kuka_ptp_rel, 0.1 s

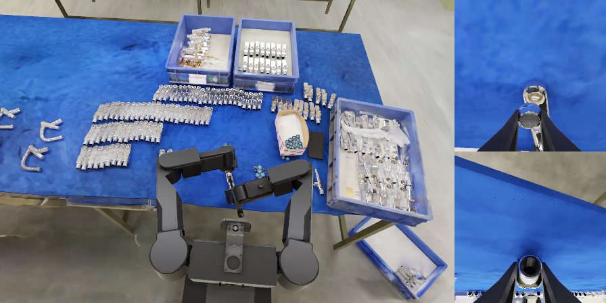R joints -82 10 108 -113 23 75 22, 367 8 22, 46 16 -87, -32 95 0, 26. L joints 80 -14 -95 81 113 72 -64, 474 48 49, -10 -3 -99, 12 -99 2, 22. Camera -111 19 1220, 52 3 -86, 7 -100 1

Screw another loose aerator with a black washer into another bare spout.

R: GRIP(17.9)
L: PTP_REL {A1 -0.20, A2 0.25, A3 0.03, A4 -0.11, A5 -0.04, A6 0.10, A7 0.05}
L: GRIP(11.0)
